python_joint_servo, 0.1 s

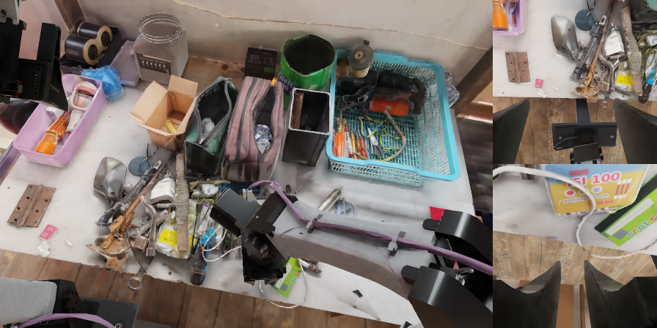R joints 60 105 61 -45 0 49, 119 -40 62, 0 1 -100, 18 -98 -1, 23. L joints 11 86 111 -87 6 10, 280 340 369, 48 -2 -87, -1 -100 1, 87. Camera 5 7 726, 50 1 -87, 11 -99 5
right.servo_j([1.049, 1.833, 1.061, -0.790, -0.002, 0.862])
right.gripper.move(0.023)
left.servo_j([0.191, 1.499, 1.934, -1.511, 0.108, 0.170])
left.gripper.move(0.087)

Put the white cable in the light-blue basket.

right.servo_j([1.043, 1.888, 1.037, -0.744, -0.004, 0.849])
